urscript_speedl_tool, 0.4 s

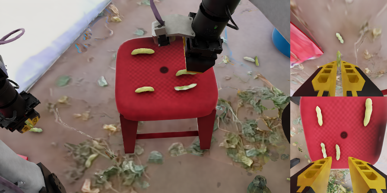R 73 418 363, -25 97 1, 0 -1 100, 38. L -351 589 305, -4 100 0, 62 2 78, 8. Camera 687, -5 84 54, 100 6 0

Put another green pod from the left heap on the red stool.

speedl(in_tool([-0.103, 0.064, -0.015, -0.10, 0.00, 0.22]), a=5) # right
rq_move(146) # right
speedl(in_tool([-0.029, 0.057, -0.101, -0.04, 0.01, 0.70]), a=5) # left
rq_move(240) # left
